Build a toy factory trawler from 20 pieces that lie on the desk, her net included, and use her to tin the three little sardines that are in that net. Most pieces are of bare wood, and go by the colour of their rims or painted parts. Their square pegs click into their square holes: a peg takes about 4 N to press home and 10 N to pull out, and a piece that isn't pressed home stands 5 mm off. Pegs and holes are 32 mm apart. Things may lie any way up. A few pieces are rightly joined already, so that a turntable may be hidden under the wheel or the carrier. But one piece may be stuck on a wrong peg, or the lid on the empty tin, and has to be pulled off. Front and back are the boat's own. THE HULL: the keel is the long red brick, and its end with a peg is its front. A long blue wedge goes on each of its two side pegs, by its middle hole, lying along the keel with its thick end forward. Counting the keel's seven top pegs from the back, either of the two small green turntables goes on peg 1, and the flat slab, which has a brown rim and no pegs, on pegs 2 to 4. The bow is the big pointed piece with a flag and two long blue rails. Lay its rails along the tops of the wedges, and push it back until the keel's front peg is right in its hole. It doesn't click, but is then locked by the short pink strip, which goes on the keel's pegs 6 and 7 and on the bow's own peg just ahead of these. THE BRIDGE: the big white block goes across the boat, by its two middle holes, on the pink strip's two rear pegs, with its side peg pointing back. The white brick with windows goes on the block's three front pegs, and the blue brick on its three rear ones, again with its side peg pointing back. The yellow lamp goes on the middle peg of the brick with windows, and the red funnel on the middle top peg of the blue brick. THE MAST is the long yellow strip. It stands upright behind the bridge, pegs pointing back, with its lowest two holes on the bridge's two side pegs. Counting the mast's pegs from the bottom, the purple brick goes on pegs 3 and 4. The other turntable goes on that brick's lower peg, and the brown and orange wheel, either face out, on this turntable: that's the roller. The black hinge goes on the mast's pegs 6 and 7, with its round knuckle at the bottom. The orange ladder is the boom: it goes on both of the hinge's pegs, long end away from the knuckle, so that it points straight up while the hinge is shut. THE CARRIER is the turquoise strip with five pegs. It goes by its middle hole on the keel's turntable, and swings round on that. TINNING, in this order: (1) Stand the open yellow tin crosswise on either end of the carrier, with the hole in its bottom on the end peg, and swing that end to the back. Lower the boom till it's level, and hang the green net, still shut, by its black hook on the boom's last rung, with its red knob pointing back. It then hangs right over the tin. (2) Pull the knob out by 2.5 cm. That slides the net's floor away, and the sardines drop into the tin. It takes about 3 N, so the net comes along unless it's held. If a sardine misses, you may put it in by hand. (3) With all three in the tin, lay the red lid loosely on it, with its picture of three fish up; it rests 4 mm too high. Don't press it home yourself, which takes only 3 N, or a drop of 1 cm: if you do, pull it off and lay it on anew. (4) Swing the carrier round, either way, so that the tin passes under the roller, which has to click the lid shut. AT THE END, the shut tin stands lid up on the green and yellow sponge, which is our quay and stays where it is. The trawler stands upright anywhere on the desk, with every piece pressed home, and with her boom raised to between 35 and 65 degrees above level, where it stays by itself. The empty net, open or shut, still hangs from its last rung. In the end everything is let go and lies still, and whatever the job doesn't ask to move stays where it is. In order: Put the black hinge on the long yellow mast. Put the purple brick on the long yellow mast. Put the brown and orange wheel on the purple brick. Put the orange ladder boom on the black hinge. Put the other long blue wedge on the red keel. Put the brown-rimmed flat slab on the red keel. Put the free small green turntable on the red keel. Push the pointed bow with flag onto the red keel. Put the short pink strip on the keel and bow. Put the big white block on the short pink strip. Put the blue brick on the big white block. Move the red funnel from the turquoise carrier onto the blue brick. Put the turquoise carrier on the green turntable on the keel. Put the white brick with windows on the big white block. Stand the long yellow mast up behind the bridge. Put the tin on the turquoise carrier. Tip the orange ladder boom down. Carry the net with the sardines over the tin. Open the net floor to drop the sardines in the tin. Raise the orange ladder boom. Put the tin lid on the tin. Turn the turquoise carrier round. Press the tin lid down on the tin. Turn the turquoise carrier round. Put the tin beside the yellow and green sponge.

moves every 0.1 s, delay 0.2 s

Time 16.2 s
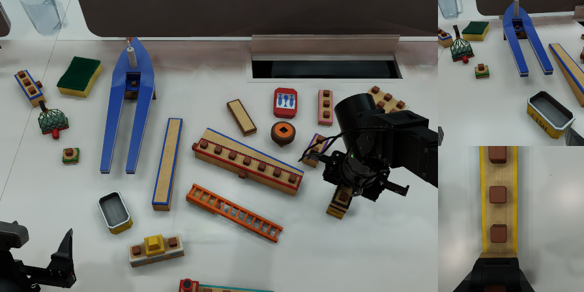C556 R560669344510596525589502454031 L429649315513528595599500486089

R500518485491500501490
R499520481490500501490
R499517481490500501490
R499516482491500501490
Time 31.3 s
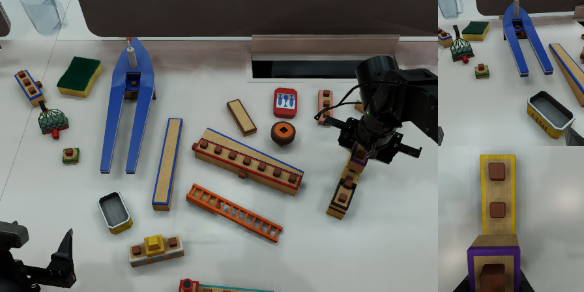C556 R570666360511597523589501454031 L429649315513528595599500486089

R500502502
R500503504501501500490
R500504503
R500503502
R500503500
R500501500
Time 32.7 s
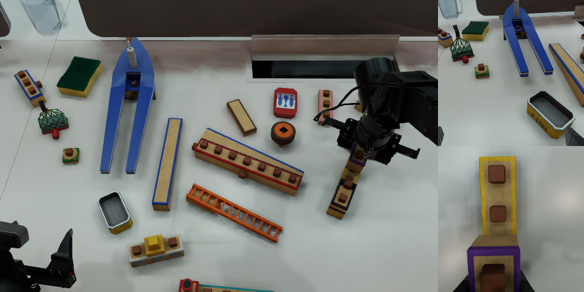C556 R569668361511597524589501454031 L429649315513528595599500486089

R500504500
R500504501
R500506500
R500507500
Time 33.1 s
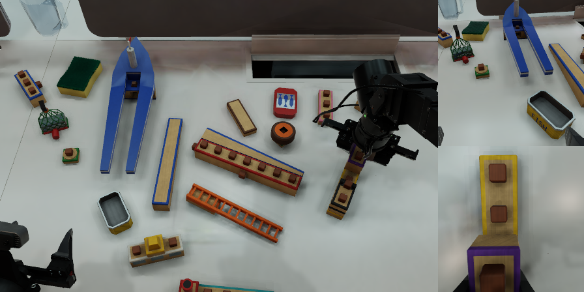C556 R569668361511596524589501454031 L429649315513528595599500486089

R500510498
R500513497498500500490
R499518493495500501490
R498522488493500501490
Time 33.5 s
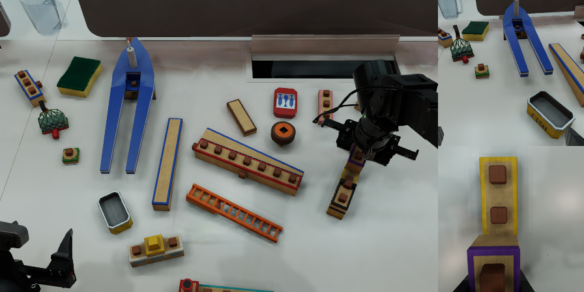C556 R569668361512596525589501454031 L429649315513528595599500486089

R498526484491500502490
R497530480488500503490
R497529480489499503490
R497528481489499503490
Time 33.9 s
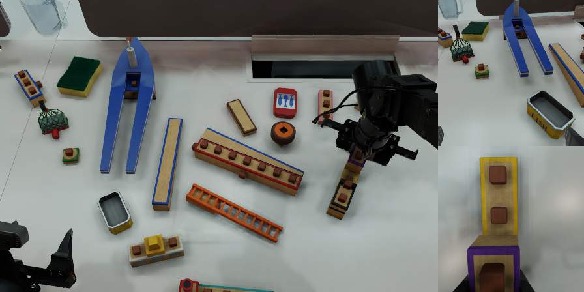C556 R569668361512596525589501453031 L429649315513528595599500486089

R496528481489499503490
R496528481489499503490
R497522487492500502490
R498517492495500502490
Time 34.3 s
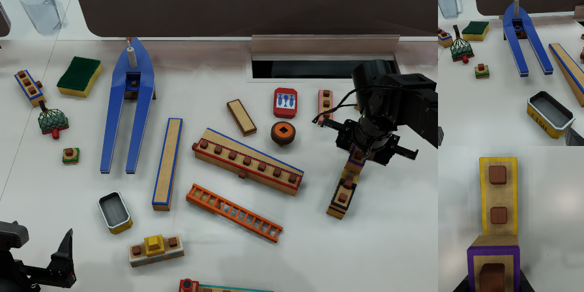C556 R569668361512596524589501453031 L429649315513528595599500486089

R500512496498500501490
R500507500500500501490
R500508500
R500509500
R499509500
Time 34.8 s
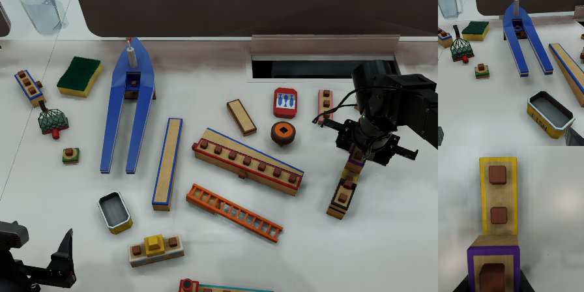C556 R569668361512596525588501453031 L429649315513528595599500486089

R499509499
R499509499
R499509500
R499509500
R500509499
R500501500
R499494501500500500490
R499493500
R500492499
R500493499
R501493500
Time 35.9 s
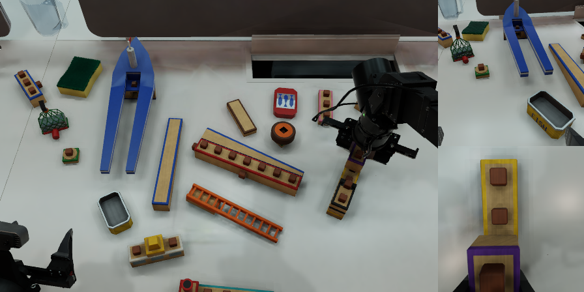C556 R569668361512596524588500453031 L429649315513528595599500486089

R500494500
R500495500
R501497499
R501498499502500501490
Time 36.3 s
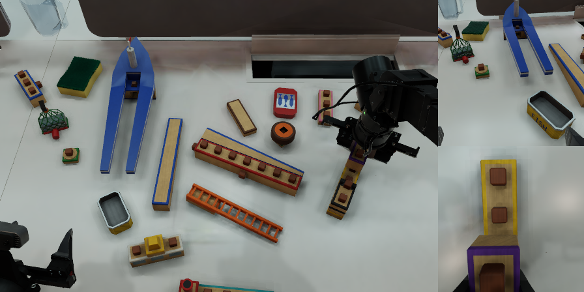C556 R569667361512596524588500453031 L429649315513528595599500486089

R501501499
R500503500
R500502501
hold
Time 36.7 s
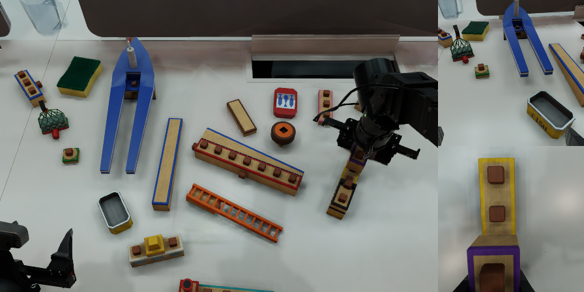C556 R570668361512596525588501453031 L429649315513528595599500486089

hold
hold
hold
hold
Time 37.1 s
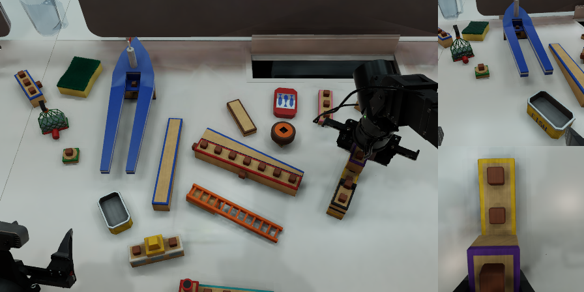C556 R570668361512596525588501453031 L429649315513528595599500486089

hold
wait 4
R499500499
R499501498
R499502499
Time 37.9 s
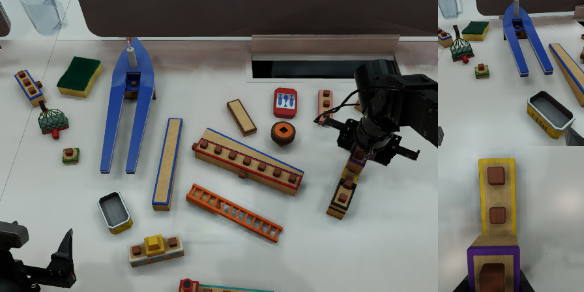C556 R570668361512596525588502453031 L429649315513528595599500486089

R499503500
R499504501
R499505500
R499506500
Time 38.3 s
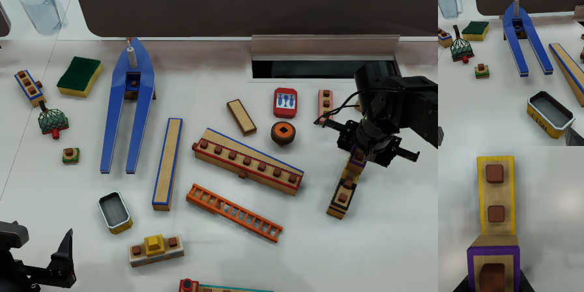C556 R570668361512596526588502453031 L429649315513528595599500486089

R499507500
R499509499
R499511498498500501490
R498514493495500501490
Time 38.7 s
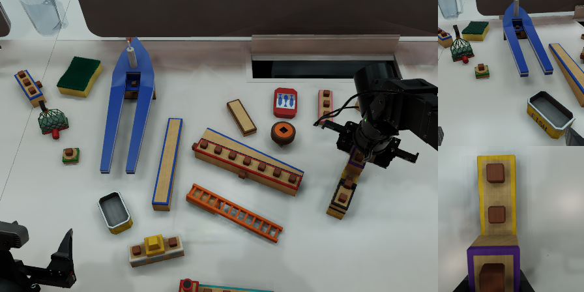C556 R570669361511596526588502453031 L429649315513528595599500486089

R498518489493499501490
R497521485491499501490
R497525480488499502490
R497523481489499502490
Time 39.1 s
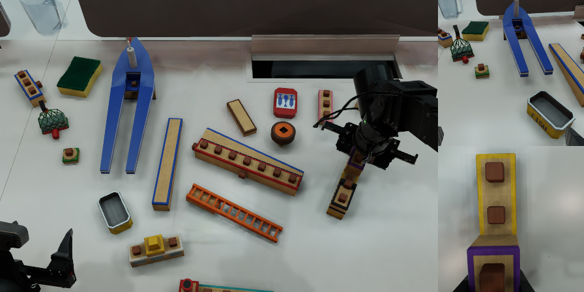C556 R570670361511596526588502453031 L429649315513528595599500486089

R497520482490500502490
R497520482490500502490
R497520482490499502490
R498514487493499501490
R498509493496500501490
R499504498499500500490
R500498502501500500490
R500499502
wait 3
R500500501500500500521
R499500501500500500521
R500500501500500500518
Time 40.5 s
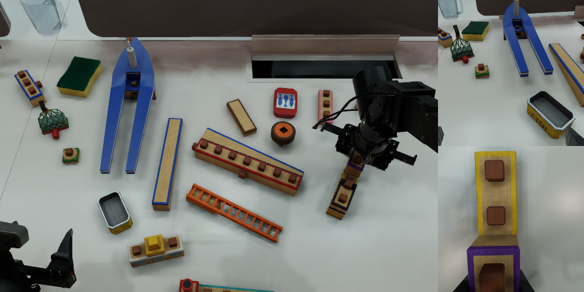C556 R570671361511596525588502453032 L429649315513528595599500486089

hold
hold
hold
hold
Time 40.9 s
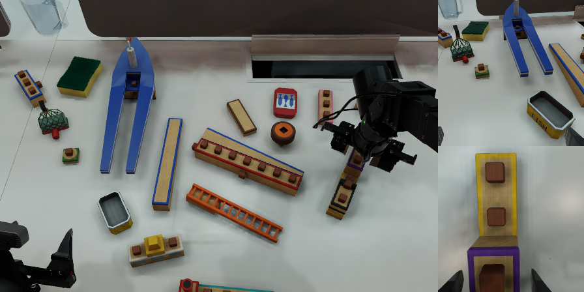C556 R570671361511596526588502453050 L429649315513528595599500486089

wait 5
R499494497
R499486495
R494471493500498499500
R489459493500496499500
R476460498500489499521
R467467503499483499521
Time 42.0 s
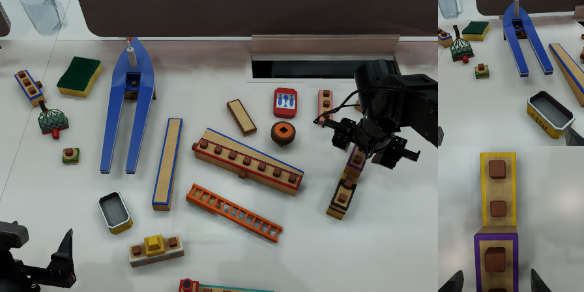C556 R568665360511596525589502454050 L429649315513528595599500486089

R463478508498479499512
R464488510498479499500
R477497505498486499500
R476498507498485499500
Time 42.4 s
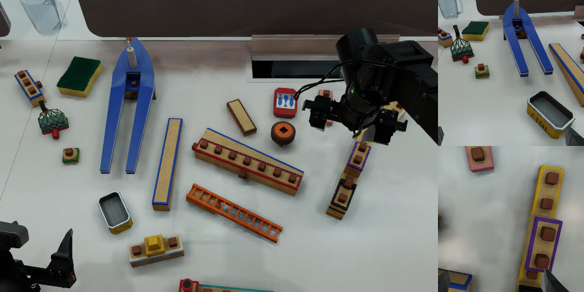C556 R556652363506596528596502474070 L429649315513528595599500486089

R471498512498483499500
R476500508499486499500
R475505507498485499500
R475507512499485499500
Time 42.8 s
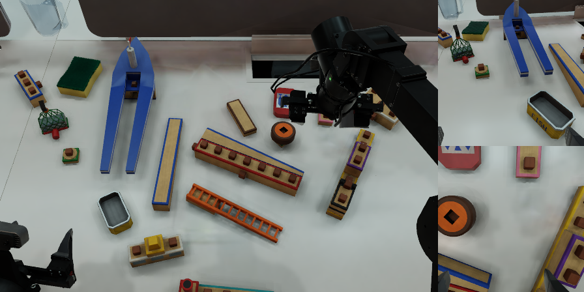C556 R545652368501596527600501495070 L429649315513528595599500486089

R480507510499487500500
R482510505499489500500
R486509506499491500500
R486511506499492500500
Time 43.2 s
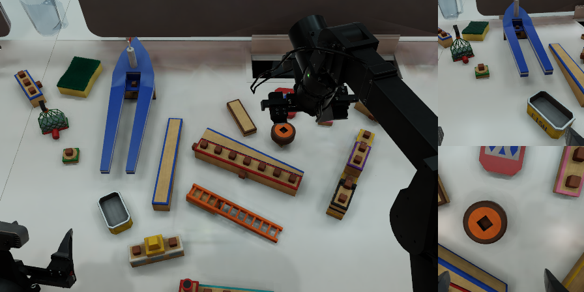C556 R538654372497596526600500509070 L429649315513528595599500486089

R487510504499493501500
R491506502499496501500
R495505502
R497506501
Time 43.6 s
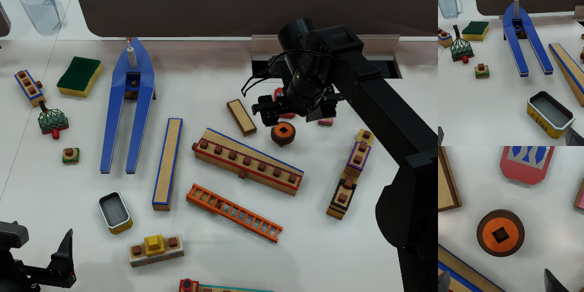C556 R534658374494597525598501518070 L429649315513528595599500486089

R498507502
R498508502
R500505502501500500500
R503502502501501499500
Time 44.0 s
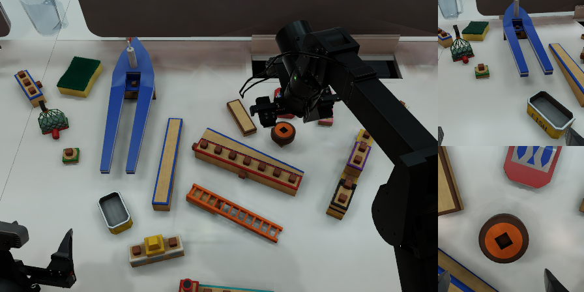C556 R533660375494597524598501519070 L429649315513528595599500486089

R503499502
R503498502
R501498501
hold
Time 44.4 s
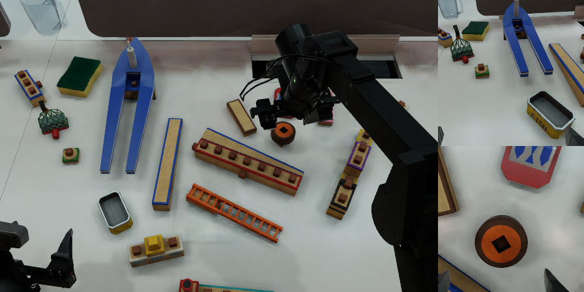C556 R534661375495597524598500518070 L429649315513528595599500486089

hold
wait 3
R500505502
R500511504
R499519505
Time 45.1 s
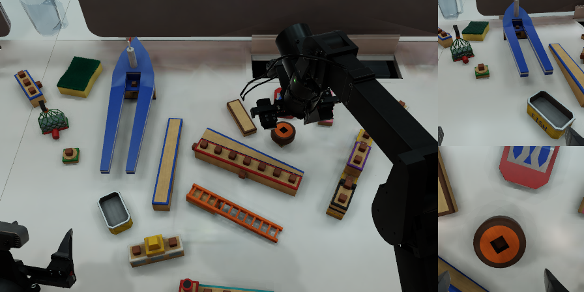C556 R534661375496597525598500518070 L429649315513528595599500486089

R499523506
R500521505
R501516505
R500513504
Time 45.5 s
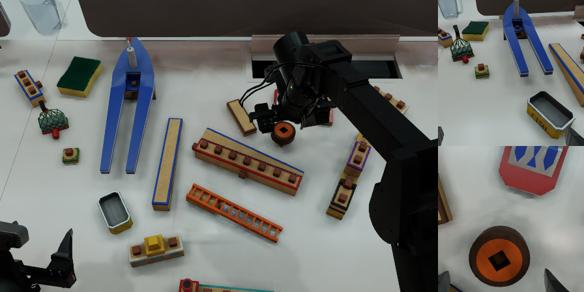C556 R533668377496597525598500518070 L429649315513528595599500486089

R500513503
R500512502
R500509501
R500509501
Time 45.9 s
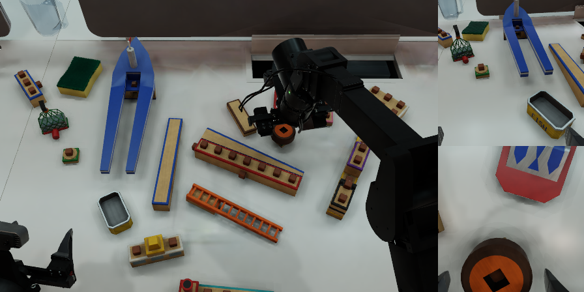C556 R533672378495597526598500518070 L429649315513528595599500486089

R500510502
R501507501
R501503499
R501500500500500500460
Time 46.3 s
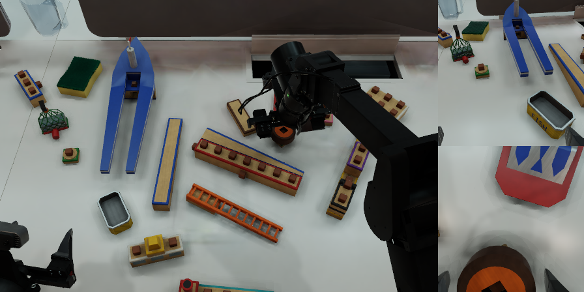C556 R533674379496597525598500518070 L429649315513528595599500486089

R500500500500500500460
R500500500501500500460
R500500500501500500460
R500499500500500500460
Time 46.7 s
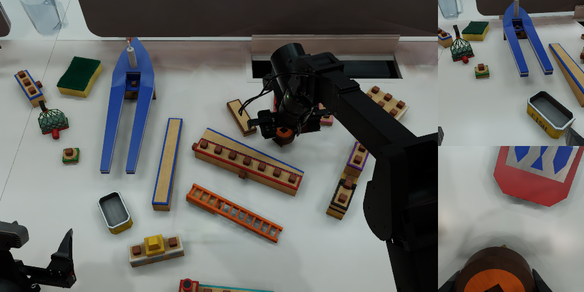C556 R533674379496597525598500518051 L429649315513528595599500486089

R500499500500500500460
hold
hold
hold
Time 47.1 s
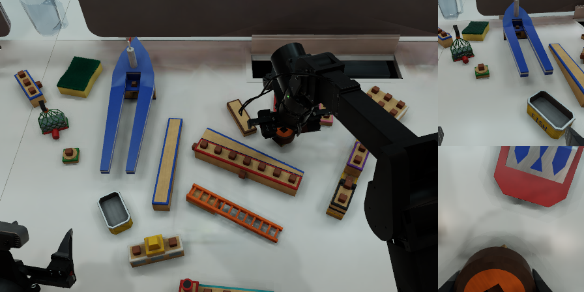C556 R533674379495597526598500518051 L429649315513528595599500486089

hold
R500494500
R501488499
R505476498500498500490
R509468496500497500490
R521459492500493500490
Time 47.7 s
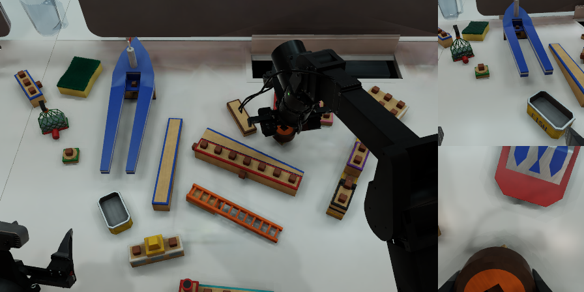C556 R534671378496597525598500518051 L429649315513528595599500486089

R532458488500490501490
R537468485500489500490
R534477485499489500490
R527483487499489500490
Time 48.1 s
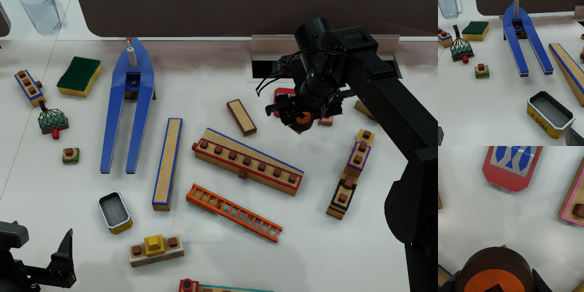C556 R545656375493596526596500526051 L429649315513528595599500486089

R527485487499488501490
R531487486500488501490
R530488486500488501490
R530494487500488500490
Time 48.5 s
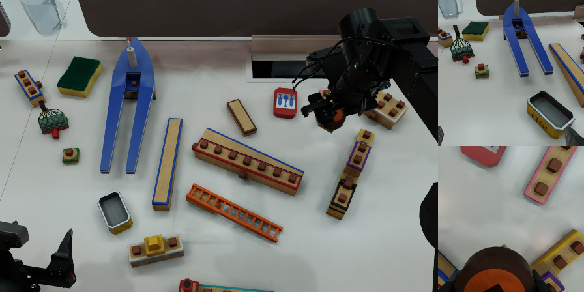C556 R555652371491597524593500537051 L429649315513528595599500486089

R526499488500489501490
R522502489500490501490
R513500495501493501490
R506504498502494501490
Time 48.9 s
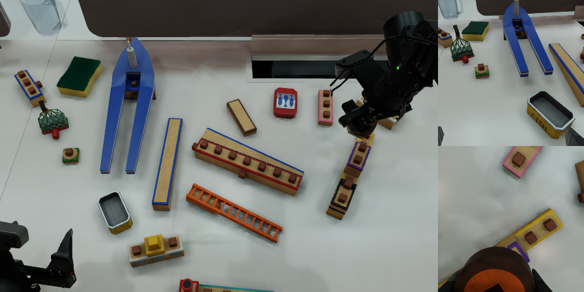C556 R567650366489597521588500548051 L429649315513528595599500486089

R502508500502495502490
R503510500501497502490
R503507501502498502490
R501504501502498502490
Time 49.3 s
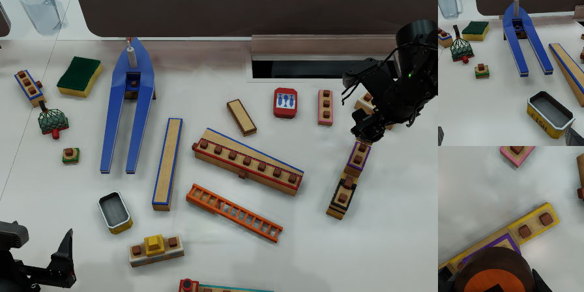C556 R570653364487597521585500553051 L429649315513528595599500486089

R499502501501498502490
R497503501
R497506501
R498506501
